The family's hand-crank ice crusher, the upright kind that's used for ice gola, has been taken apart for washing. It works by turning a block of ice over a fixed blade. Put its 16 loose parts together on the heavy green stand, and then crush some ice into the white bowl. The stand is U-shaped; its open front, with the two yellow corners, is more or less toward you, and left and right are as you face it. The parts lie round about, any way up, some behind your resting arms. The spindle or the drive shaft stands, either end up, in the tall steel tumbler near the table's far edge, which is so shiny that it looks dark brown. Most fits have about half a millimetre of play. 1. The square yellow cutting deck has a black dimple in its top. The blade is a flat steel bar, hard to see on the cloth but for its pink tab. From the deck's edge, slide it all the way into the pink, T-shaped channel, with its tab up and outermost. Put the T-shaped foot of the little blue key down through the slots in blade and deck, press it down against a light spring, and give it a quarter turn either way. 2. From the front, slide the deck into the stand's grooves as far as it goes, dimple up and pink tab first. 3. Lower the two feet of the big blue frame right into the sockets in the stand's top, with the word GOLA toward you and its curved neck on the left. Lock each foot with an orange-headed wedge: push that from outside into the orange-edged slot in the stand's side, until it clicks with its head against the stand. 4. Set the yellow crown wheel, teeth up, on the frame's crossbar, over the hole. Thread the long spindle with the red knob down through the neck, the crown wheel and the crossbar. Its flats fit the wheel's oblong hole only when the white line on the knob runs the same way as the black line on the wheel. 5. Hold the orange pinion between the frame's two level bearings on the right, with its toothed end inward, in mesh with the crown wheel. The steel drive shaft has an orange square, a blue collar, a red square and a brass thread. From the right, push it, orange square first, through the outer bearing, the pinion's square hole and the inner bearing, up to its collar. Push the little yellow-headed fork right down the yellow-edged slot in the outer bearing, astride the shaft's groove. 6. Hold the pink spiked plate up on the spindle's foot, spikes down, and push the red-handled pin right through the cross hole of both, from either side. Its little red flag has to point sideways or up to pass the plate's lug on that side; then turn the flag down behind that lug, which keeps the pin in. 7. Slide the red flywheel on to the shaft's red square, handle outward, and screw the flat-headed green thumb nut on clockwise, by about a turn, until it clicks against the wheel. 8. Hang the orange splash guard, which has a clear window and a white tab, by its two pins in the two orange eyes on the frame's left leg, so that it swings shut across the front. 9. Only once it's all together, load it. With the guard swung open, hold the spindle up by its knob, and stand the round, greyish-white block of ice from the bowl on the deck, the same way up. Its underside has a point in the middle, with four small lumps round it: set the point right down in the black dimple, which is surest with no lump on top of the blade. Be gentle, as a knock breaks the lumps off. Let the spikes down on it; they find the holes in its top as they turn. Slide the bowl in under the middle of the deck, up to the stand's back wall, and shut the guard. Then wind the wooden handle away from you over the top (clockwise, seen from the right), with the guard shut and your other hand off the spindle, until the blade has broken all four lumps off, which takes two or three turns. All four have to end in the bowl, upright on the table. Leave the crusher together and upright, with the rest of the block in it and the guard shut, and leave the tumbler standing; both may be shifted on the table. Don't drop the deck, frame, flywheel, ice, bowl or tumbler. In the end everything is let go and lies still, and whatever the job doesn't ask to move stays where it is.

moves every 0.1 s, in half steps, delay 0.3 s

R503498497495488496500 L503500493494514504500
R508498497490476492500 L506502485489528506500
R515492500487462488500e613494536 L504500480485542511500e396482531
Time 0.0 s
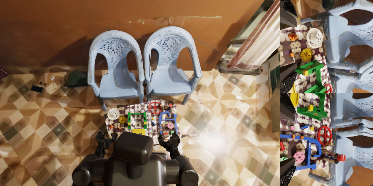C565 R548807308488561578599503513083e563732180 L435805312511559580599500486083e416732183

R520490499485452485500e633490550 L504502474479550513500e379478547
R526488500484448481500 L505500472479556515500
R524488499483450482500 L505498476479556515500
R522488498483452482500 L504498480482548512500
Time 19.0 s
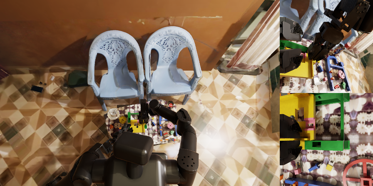C565 R503830332500598483600500503005e563733303 L479803318561543567533563429018e386742216

R500500515
R499500513
R499500513
R501500513
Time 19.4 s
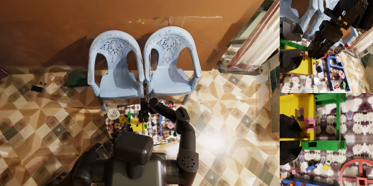C565 R503830335500598483600500503005e561731304 L479803318561543567533563429018e386742216

R499500513
R501500509
hold
hold
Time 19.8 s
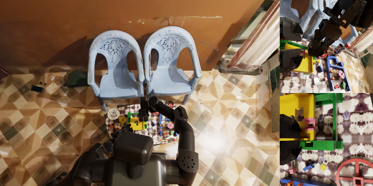C565 R503830337500598483600500503005e559730305 L479803318561543567533563429018e386742216

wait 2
R500500500500500500514 L470500499
R500500500500500500514 L440500499
R501478503500500500512 L414504499
R500456506500500500506 L410504498
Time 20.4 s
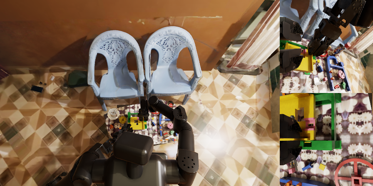C565 R503830338500598483600500503006e558730306 L478802318561543566533563429018e385741216

R506452511500494500500 L430504497
R512462507500488500500 L450504497
R526476500499476497500 L477500497
R536488497497468497500 L490502498
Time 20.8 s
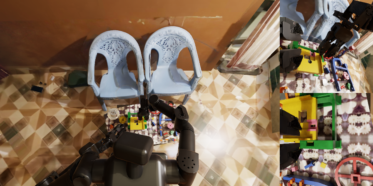C565 R503825339500598482600500504018e559728306 L463803318561543567533563429018e377732217

R550498495498452495517
R564502492497442492517
R565502488497438492516
R561504488496438494508
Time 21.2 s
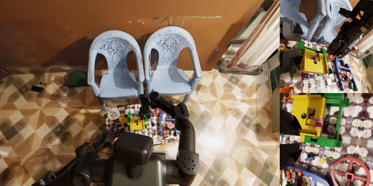C565 R508820338505598482597500524020e559724309 L459803317561544566532563429018e374729218

R551508482496438494500
R539510475496436494500
R528518468495436496500e508482508
R524524462493436495500e509474510
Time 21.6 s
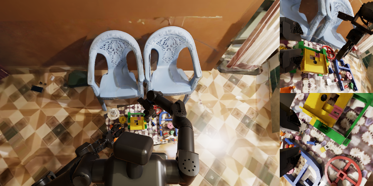C565 R521822336518597485577496564037e555720311 L459803317561544567532563429018e374728218

R523530464497432492500
R518536457494434493500
R506542448494434493500
R504546448496434494500
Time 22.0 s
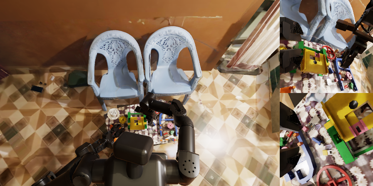C565 R527825331527596492541496591037e556718312 L459803317561544567532563429018e374728218

R503542451493442495500e474492505
R507536457494450493500e472494504
R506524474498464495500
R505518476497474497500
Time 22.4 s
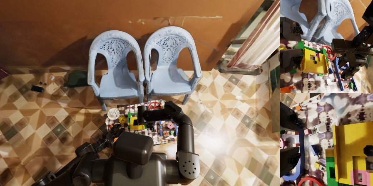C565 R528834323532595503497498600037e553716313 L459803317561544567532563429018e374728218

R502510490500488500500
R500504494
R502502496
R500502496
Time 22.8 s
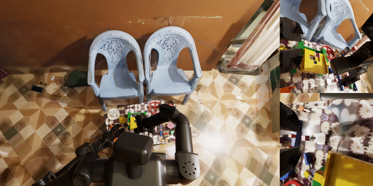C565 R529838318533594509474500597037e549716313 L459803317561544567532563429018e374728218

R500502496
R500502496
R500502496
R500502496
R500502496
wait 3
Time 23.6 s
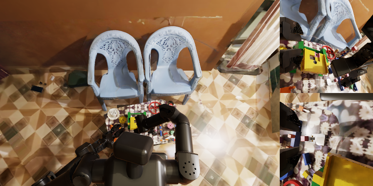C565 R529838318533594509474500596037e550716313 L459803317561544567532563429018e374728218

hold
R506514500
R510528502
R516542502
R518546503
R514536502e512532487
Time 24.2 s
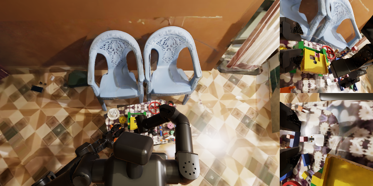C565 R529840318532594509474500596037e550717313 L459803317561544567532563429018e374728218

R510524502e513528488
R503516497
R500510500
R499504502500500500463
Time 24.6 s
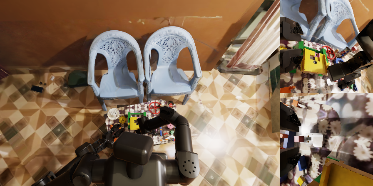C565 R532847319533594510473500596037e550722311 L459803317561544567532563429018e374728218

R499502502500500500463
R499502502499500502471
R497502501499500502485
R497502501500500500485
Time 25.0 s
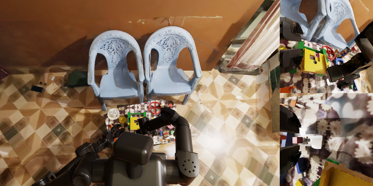C565 R533849318533594509474500597023e551723310 L459803317561544567532563429018e374728218

R497502501500500500485
hold
hold
hold
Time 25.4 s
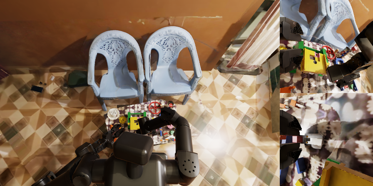C565 R533849318533594508474500597017e551723310 L459803317561544567532563429018e375729217

hold
L518520492490492492500
L538538486480484481500
L564562476469474470492
L575574475464470466492
L584580470461468462491
Re511510494 L585580472462466461495
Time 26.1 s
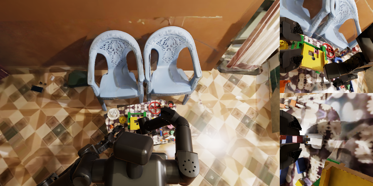C565 R533849318533594508475500597017e551724310 L463808315559545567543553427018e380734215

Re514512493 L575570475466470467500
L567560480471474471500
L546542489481482479494
L536530491485488485494
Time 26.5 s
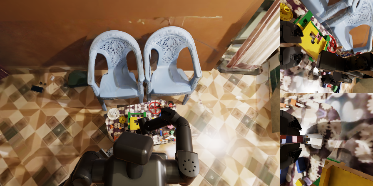C565 R533849319533594509474500597017e552724309 L478824309556548567568519430008e397746209

R499482497 L518512499492494492500
R499462497 L511502500
R500424506502488501490 L506500502
R496400509502476501490 L506500502
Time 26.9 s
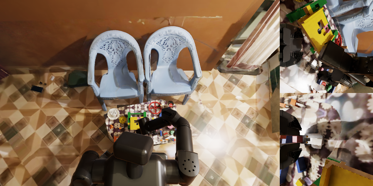C565 R533849318533594508475500597017e553724309 L486832306555550567577501436000e407751207

R494398510502468501490 L506498502
R495406511500466500490e512414522 L506498502
R492430520501468498490 L506498502
R485448526503472499490 L506498502
